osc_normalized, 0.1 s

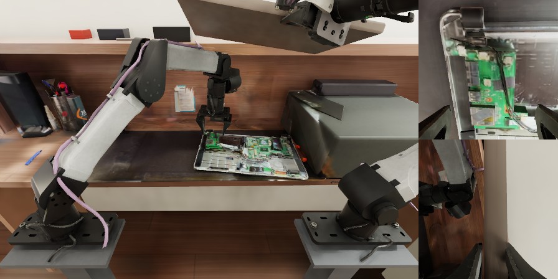R 141 -136 420, 88 44 -18, 29 -18 94, 17. L 369 -14 57, 6 4 -100, -13 -99 -5, 68. Camera -249 2 417, 84 0 -54, 0 -100 0

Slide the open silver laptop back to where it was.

[0.000, 0.000, 0.000, 0.000, 0.000, 0.000, 1.00, -0.003, 0.003, -0.002, 0.000, 0.000, 0.000, -0.52]
